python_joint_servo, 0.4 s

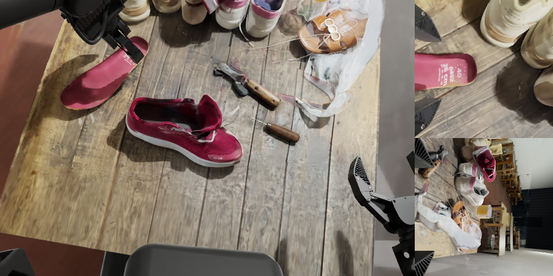R joints 29 -9 -52 -161 -37 58 31, 372 -328 217, 93 27 -27, 27 -96 -2, 108. L joints 58 153 36 -78 121 48 -3, 557 234 68, 21 -9 -97, -52 -85 -4, 83. Camera 144 30 859, 28 -4 -96, 16 -98 8
right.servo_j([0.513, -0.158, -0.908, -2.802, -0.646, 1.013, 0.547])
right.gripper.move(0.108)
left.servo_j([1.006, 2.674, 0.632, -1.356, 2.118, 0.844, -0.047])
left.gripper.move(0.083)

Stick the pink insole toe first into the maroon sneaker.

right.servo_j([0.533, -0.297, -0.830, -2.797, -0.731, 1.024, 0.478])
right.gripper.move(0.069)
left.servo_j([1.114, 2.789, 0.617, -1.191, 2.091, 0.873, -0.128])
